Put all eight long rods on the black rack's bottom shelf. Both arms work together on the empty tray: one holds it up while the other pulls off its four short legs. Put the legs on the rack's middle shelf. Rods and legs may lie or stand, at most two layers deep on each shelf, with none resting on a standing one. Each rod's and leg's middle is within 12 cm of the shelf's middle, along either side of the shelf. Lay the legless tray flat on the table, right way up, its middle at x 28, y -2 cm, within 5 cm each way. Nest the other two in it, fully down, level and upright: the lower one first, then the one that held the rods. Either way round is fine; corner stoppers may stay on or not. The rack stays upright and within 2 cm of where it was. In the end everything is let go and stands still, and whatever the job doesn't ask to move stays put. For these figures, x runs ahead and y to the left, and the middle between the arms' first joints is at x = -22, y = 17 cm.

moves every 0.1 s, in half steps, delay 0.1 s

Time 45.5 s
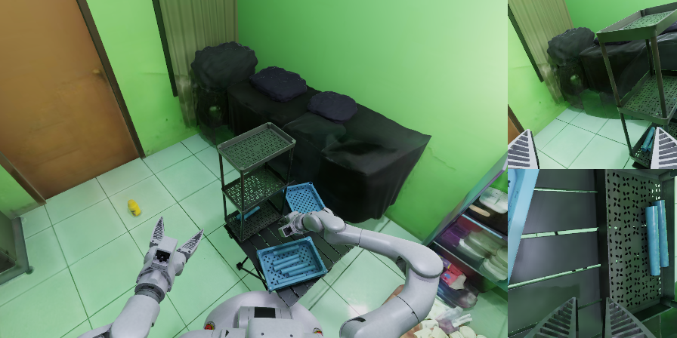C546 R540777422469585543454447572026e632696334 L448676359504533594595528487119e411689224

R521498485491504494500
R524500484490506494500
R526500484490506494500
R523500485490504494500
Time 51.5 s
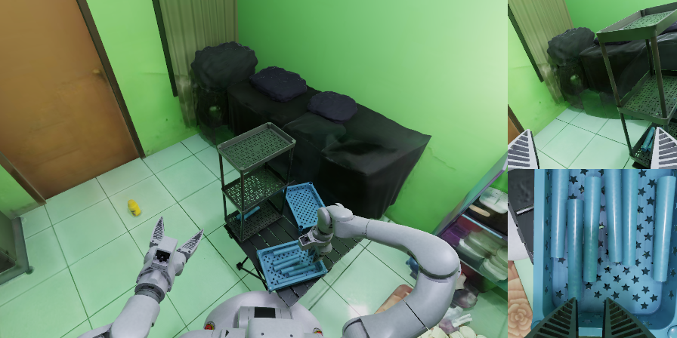C546 R572777382500600501466499594026e628665326 L448676359504533594595528487119e411689224

R504500491
R503500493
R504500495
R507500494
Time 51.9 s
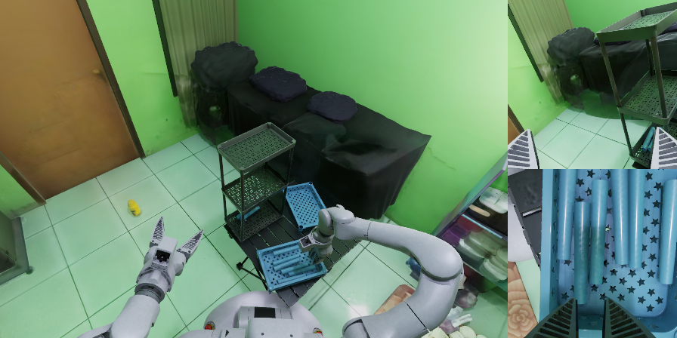C546 R572777380500600500465500594026e629664324 L448676359504533594595528487119e411689224

R507500494
R504500495e498488495
R506500496e496488494
R503498493
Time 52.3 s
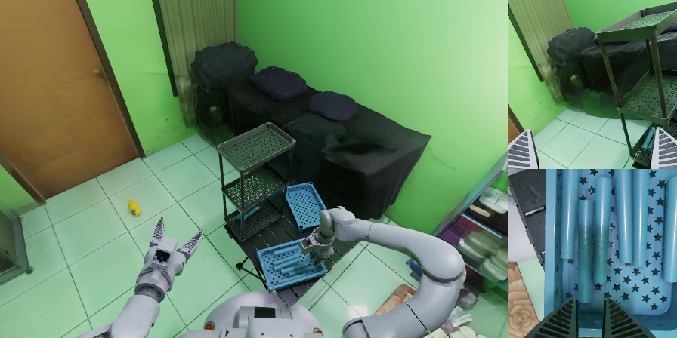C546 R573777379500600501466499594026e629664323 L448676359504533594595528487119e411689224

R501498492
R501500492
R501500492
R502500494
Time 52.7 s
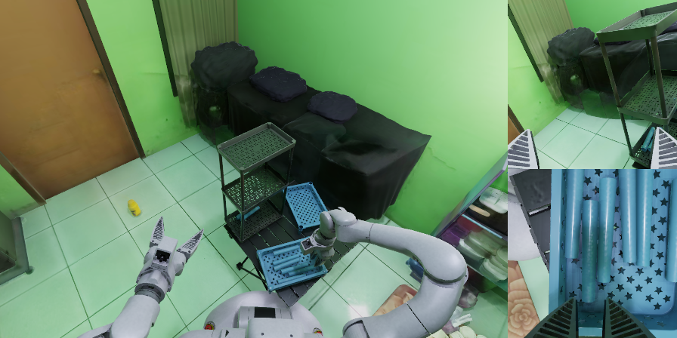C546 R574777378500600501466499594026e629663322 L448676359504533594595528487119e411689224

hold
hold
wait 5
R502512501500502500500
R502524501
